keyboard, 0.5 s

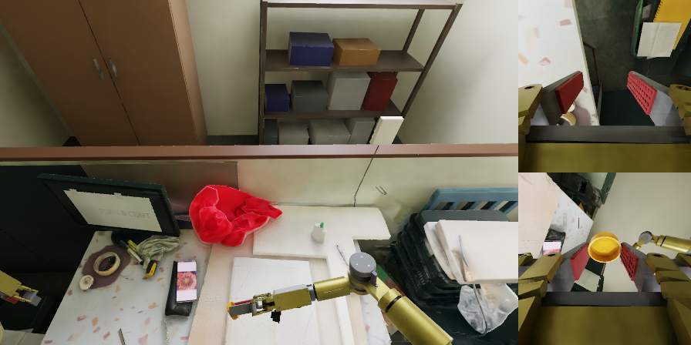R -49 743 203, -98 16 -15, -8 -90 -43, 45. L -750 887 264, 0 100 -1, -100 1 9, 63. Base. Camera 982, 1 72 70, 100 -2 0

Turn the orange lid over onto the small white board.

R> d3 f98 s32 i34 q29 l18 x5
